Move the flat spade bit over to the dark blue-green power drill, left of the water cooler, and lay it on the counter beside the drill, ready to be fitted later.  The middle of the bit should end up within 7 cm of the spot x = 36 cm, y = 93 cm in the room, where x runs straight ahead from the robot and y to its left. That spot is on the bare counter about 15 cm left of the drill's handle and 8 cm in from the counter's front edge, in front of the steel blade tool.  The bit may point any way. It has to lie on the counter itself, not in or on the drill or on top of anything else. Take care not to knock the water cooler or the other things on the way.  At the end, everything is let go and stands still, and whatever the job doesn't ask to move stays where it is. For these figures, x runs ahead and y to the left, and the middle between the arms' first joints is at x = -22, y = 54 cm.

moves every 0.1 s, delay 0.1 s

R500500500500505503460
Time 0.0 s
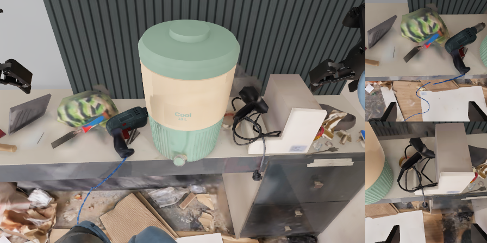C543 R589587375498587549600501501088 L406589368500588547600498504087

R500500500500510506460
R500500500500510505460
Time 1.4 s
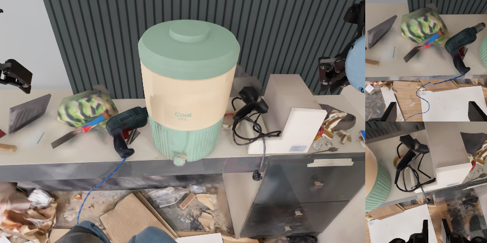C543 R591589380498591541598509484020 L406589368500588547600498504087

R537534559469531516500
R548544564467535519500
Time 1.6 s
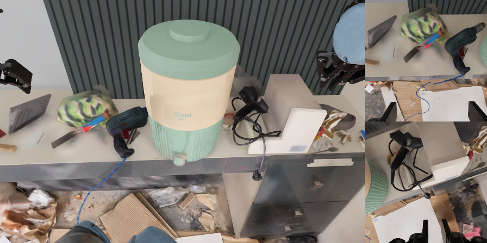C543 R593591385497595531595512472020 L406589368500588547600498504087

R560554567466538521500
R571564566466541523500
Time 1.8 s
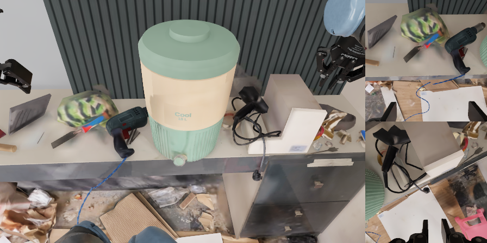C543 R598596393493598518590514458020 L406589368500588547600498504087

R581572562466543524500
R566558546474533519500
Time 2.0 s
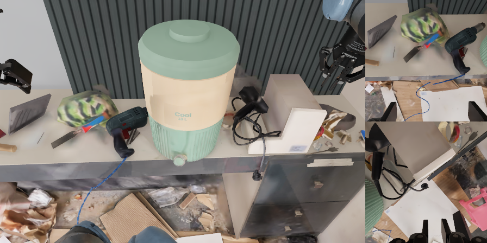C543 R606603401486599505580514441020 L406589368500588547600498504087

R570563540475533519500
R574566534477533519500
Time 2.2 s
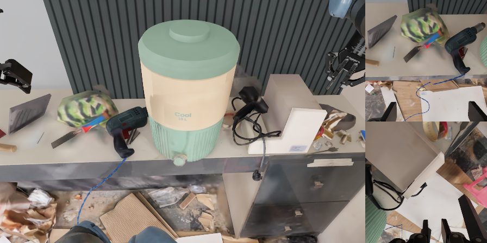C543 R615611408477597496568513428020 L406589368500588547600498504087

R579572530477534520500
R581574524477534520500
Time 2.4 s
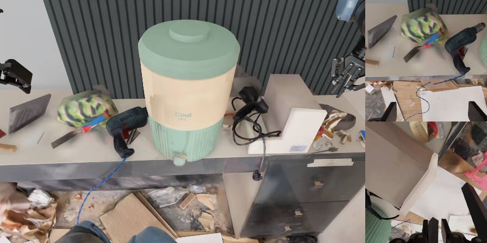C543 R623618412469595490557510419020 L406589368500588547600498504087

R576571518480532519500
R565561512483527516500
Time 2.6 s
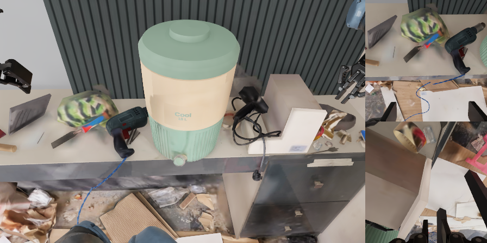C543 R633627415460590486544506410020 L406589368500588547600498504087

R549547507488520512500
R532531504492513508500
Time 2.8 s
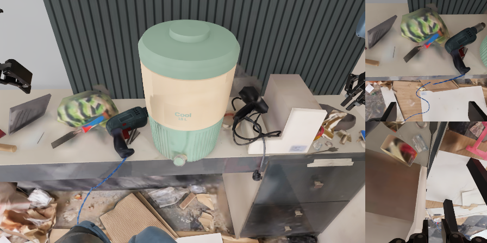C543 R641635417451586485533502405020 L406589368500588547600498504087

R519518502495507504500
R510509501497504502500
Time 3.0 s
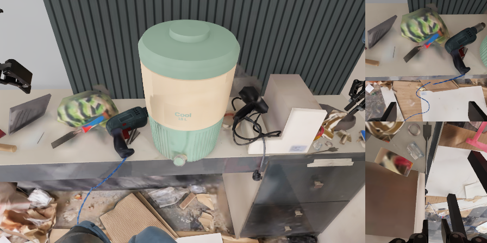C543 R646639418447584485527499404020 L406589368500588547600498504087

R505505500
R503502500
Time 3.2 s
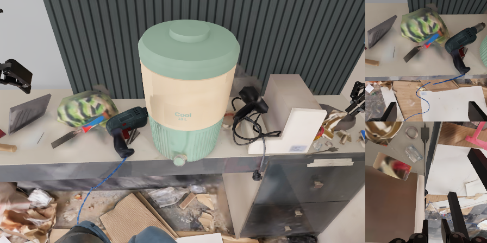C543 R647641418446583485525498403020 L406589368500588547600498504087

R502501500
hold
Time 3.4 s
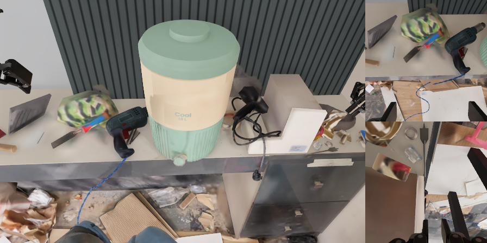C543 R648641418446583484524498403020 L406589368500588547600498504087

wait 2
R501508502
R502526505501500498500
R503551509501500496500
R504579511502500493500
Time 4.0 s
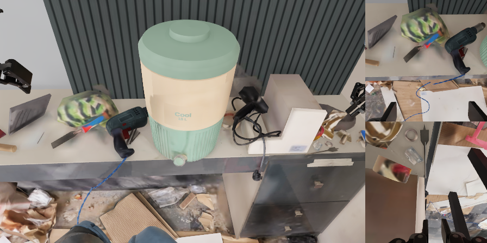C543 R648643418446583485524498403020 L406589368500588547600498504087

R503602511502500491500
R502614508502501490500
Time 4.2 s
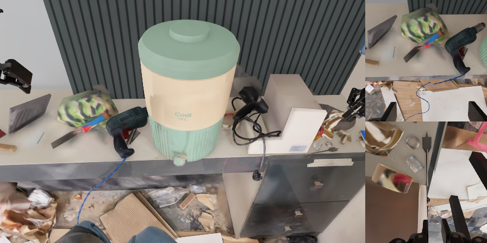C543 R649651420448584486524498403020 L406589368500588547600498504087

R500615504502501490500
R498604499502501491500
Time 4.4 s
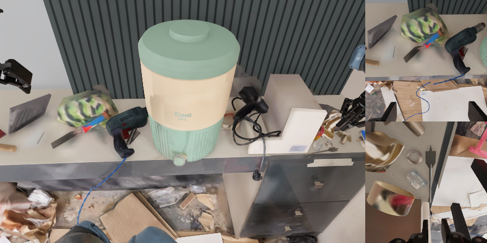C543 R649665421452586487523498403020 L406589368500588547600498504087

R497581497502501493500
R497554496501500495500
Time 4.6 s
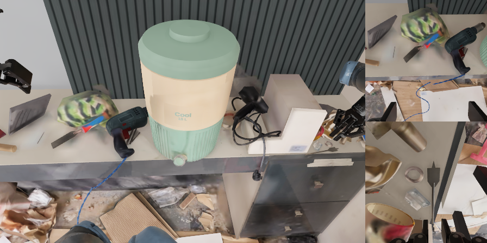C543 R649678421455588488523498403020 L406589368500588547600498504087

R497532497501500497500
R498517498
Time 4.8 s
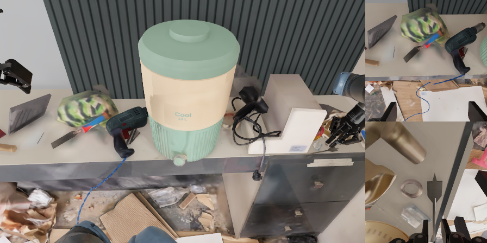C543 R649685421457590488522498403020 L406589368500588547600498504087

R498509499
R499505499
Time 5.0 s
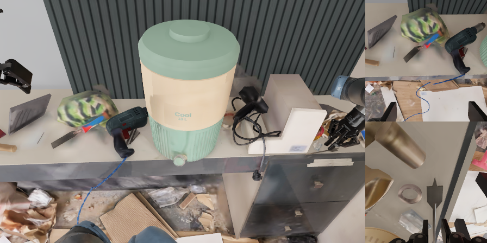C543 R649687421458590489522498403020 L406589368500588547600498504087

R499503499
R499502499
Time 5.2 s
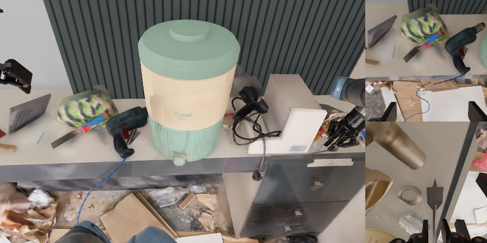C543 R649688421458590489522498403020 L406589368500588547600498504087

hold
hold
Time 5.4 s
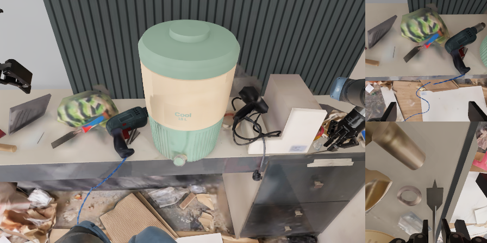C543 R649689421458590489522498403020 L406589368500588547600498504087

hold
hold
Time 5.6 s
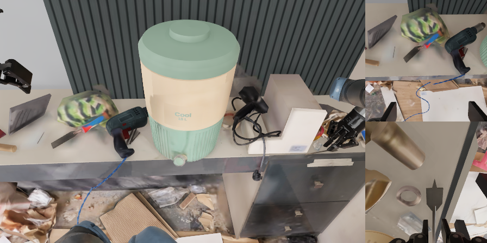C543 R648689420458590489523498403020 L406589368500588547600498504087

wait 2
R500501500
hold
R500503500
R500503500
R500503500
R500504500
R500504500
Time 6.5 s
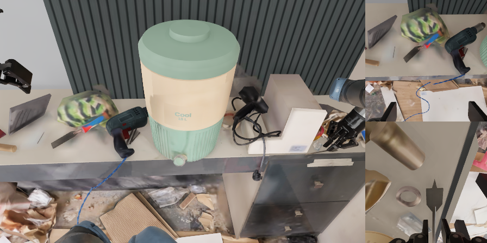C543 R648689420458590489523498403020 L406589368500588547600498504087

R500505500
R500505500
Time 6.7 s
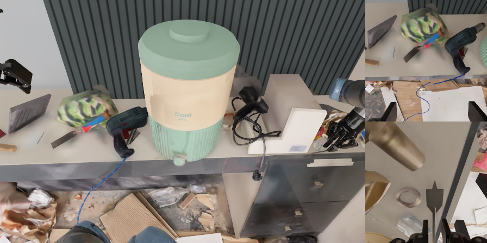C543 R648690420458590489523498403020 L406589368500588547600498504087

R500505500
R500505500
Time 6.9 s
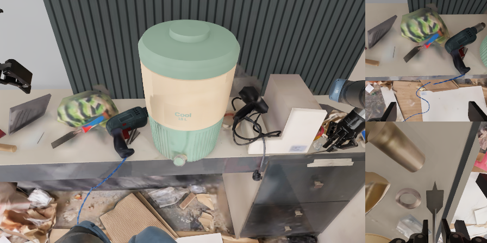C543 R648690420458590489523498403020 L406589368500588547600498504087

R500504500
R500504500
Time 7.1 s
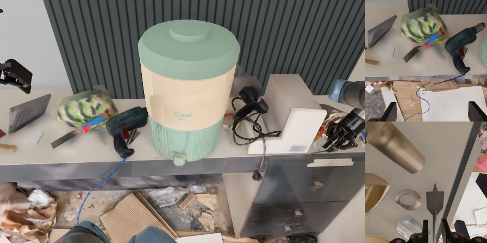C543 R648691420458590489523498403020 L406589368500588547600498504087

R500504500
R500504500
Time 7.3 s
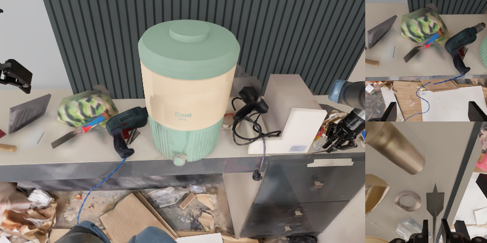C543 R648691420458590489523498403020 L406589368500588547600498504087

R500505500
R500505500
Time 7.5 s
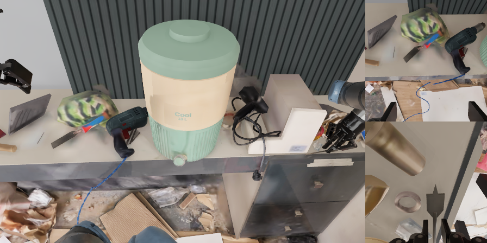C543 R648692420458590489523498403020 L406589368500588547600498504087

R500505500
R500505500
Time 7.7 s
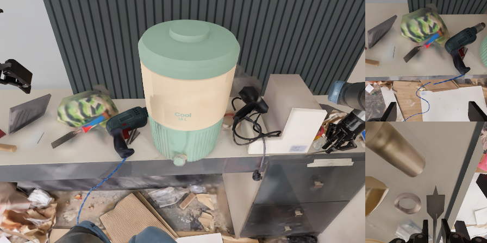C543 R648692420458590489523498403020 L406589368500588547600498504087

R500500500
hold
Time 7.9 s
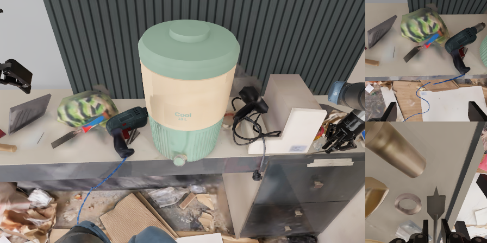C543 R648692421458590489523498403020 L406589368500588547600498504087

R500499499
R500498499
R500497499
R501496499
R501495500
R501495501
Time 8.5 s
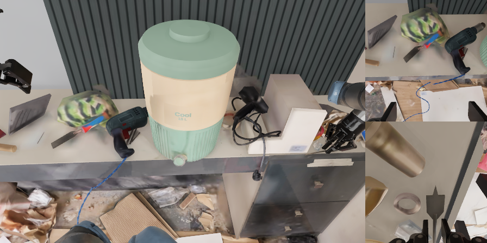C543 R648692420458590488523498403020 L406589368500588547600498504087

R501495501
R501495502
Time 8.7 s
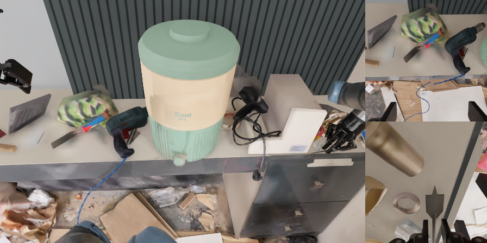C543 R648692420458590488523498403020 L406589368500588547600498504087

R501496501
R501496501
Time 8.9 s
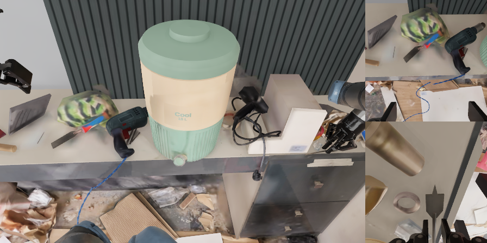C543 R648692420458590488523498403020 L406589368500588547600498504087

R501497501
R501497501
R501497501501500500480
R501497501501500500480
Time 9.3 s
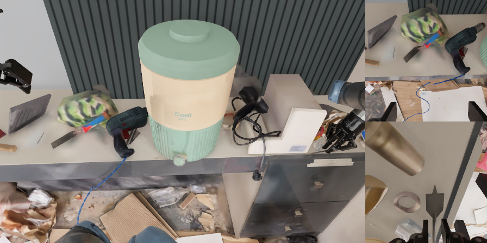C543 R648692420458590488523498403020 L406589368500588547600498504087

R501498501501500500480
R501498501
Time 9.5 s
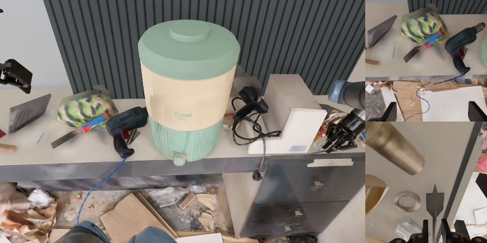C543 R648691420458590488523498403014 L406589368500588547600498504087

R501499501500500500492
R501499500500500500495
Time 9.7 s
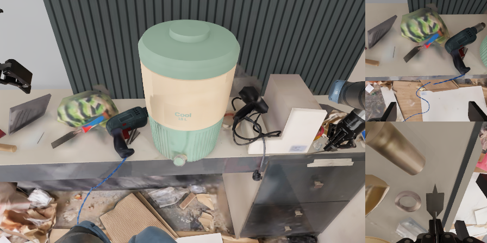C543 R648691420458590489523498403005 L406589368500588547600498504087

R501499500500500500495
R501499500500500500495
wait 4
R500493499
R500486498
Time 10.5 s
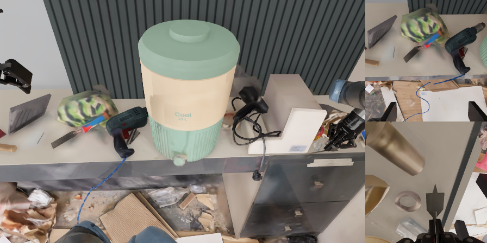C543 R649691420458590489523498403005 L406589368500588547600498504087

R500473492
R500461487
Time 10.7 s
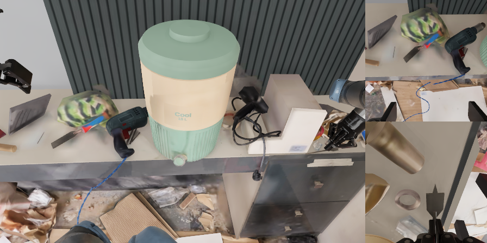C543 R649690420458590489523498403005 L406589368500588547600498504087

R500466488
R499475490
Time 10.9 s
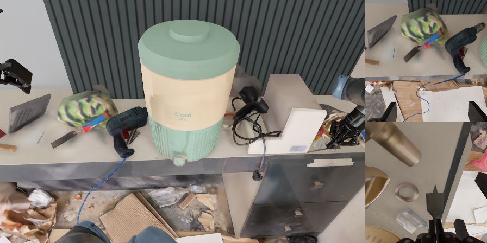C543 R649685419458590489523498403005 L406589368500588547600498504087

R499486493
R499493496
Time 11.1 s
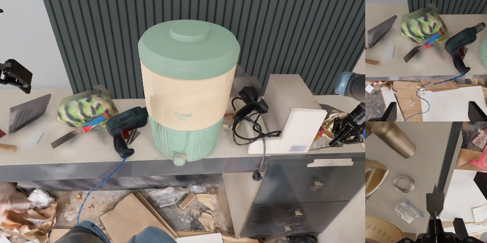C543 R649681418458590489523498403005 L406589368500588547600498504087

R499498497
R499499498
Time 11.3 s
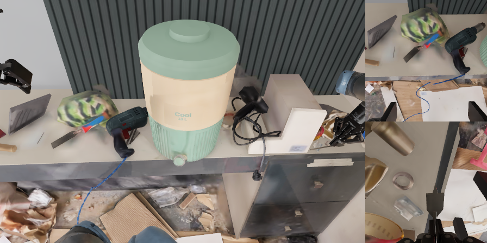C543 R649680417458590489523498403005 L406589368500588547600498504087

hold
hold
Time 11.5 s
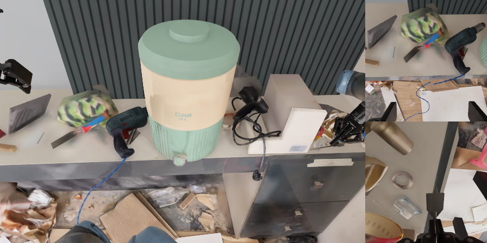C543 R649680417458590489523498403005 L406589368500588547600498504087

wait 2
R498500496500501499495
R493496487500504498495
R486492472500508496495
R478488455500513494495
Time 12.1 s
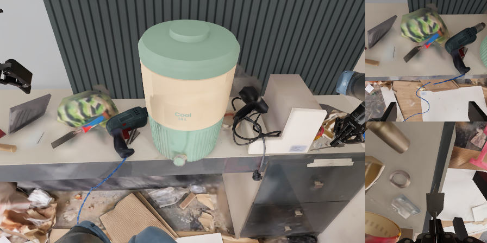C543 R648680416458590489521498402005 L406589368500588547600498504087

R470486439501517492495
R464486425501520491495
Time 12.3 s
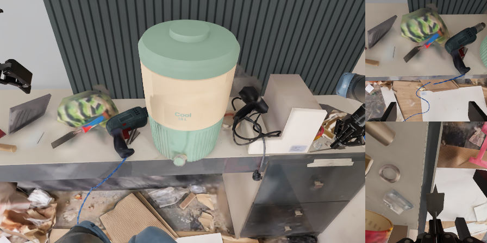C543 R646678411460591491517498401005 L406589368500588547600498504087

R461489417502522491495
R461493415502522492495
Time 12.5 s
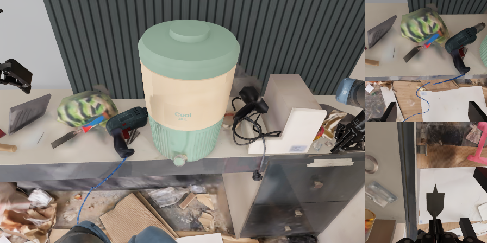C543 R642676402463593494509498400005 L406589368500588547600498504087

R465498422502520493495
R472500438502515495495
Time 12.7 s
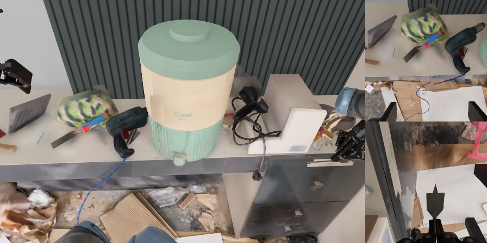C543 R637675392466594499499498400005 L406589368500588547600498504087

R481501458502510497495
R489501476501506498495
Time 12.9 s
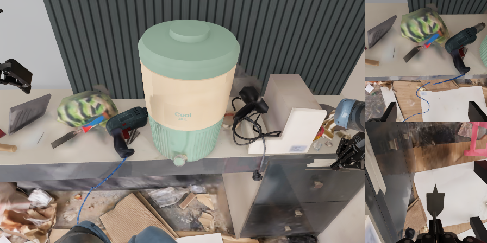C543 R634675384468595502492499400005 L406589368500588547600498504087

R494501488501503499495
R497501495
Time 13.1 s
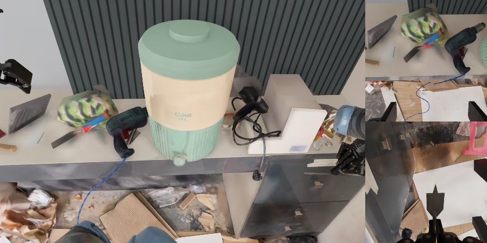C543 R632675380469595503489500401005 L406589368500588547600498504087

R499501498
hold
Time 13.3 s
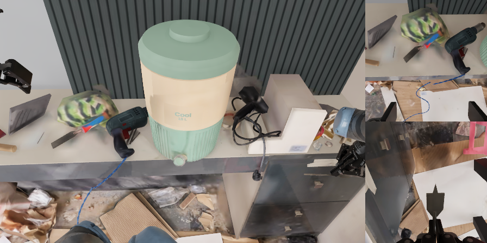C543 R632675379469595504488500401005 L406589368500588547600498504087

hold
R498500501
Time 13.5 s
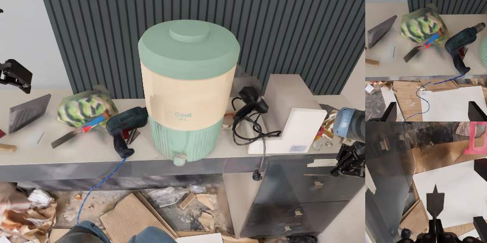C543 R631675379470595504488500401005 L406589368500588547600498504087

R491500504
R481500508499501499495
R468500512498501498495
R454500516497502497495
